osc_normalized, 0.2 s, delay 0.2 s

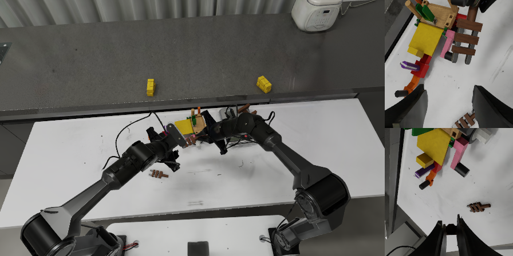R 325 -26 202, 26 64 -72, -67 -42 -61, 9. L 284 80 211, 54 -27 -80, -78 -52 -35, 43. Camera -98 10 933, 53 -1 -85, -5 -100 -2

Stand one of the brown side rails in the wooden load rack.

[0.111, -0.006, 0.048, -0.124, -0.145, 0.113, 1.00, 0.097, 0.026, 0.003, -0.100, 0.067, 0.176, 0.11]
